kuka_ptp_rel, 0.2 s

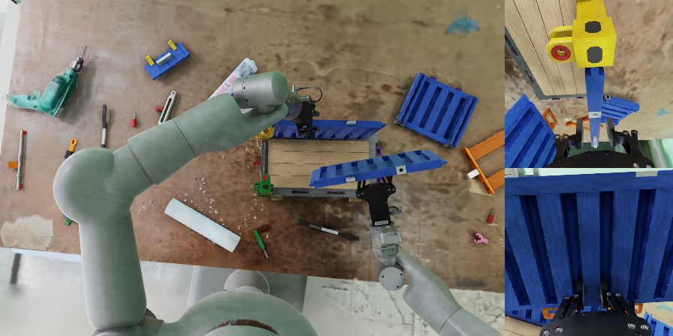R joints 48 82 -101 -120 25 -41 -51, 415 -224 216, 90 37 25, 30 -92 25, 21. L joints -109 11 110 -64 106 -42 49, 504 -73 226, 6 -49 -87, 99 14 -1, 31. Camera 265 32 1150, 12 2 -99, 16 -99 0

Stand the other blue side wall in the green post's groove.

R: PTP_REL {A1 -12.08, A2 -3.57, A3 7.27, A4 -1.44, A5 -2.58, A6 2.25, A7 -7.23}
R: GRIP(0.0)
L: GRIP(31.6)
